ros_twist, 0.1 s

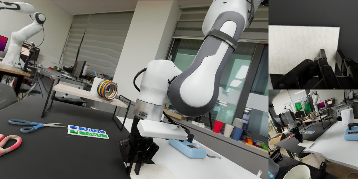R 381 141 25, -1 -7 -100, 10 99 -7, 25. Camera 50 397 264, 88 -47 0, -44 -84 30

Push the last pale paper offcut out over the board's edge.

twist: {linear: {x: 0.041, y: 0.046, z: -0.050}, angular: {x: 0.03, y: 0.01, z: -0.10}}
gripper: {position: 0.025}
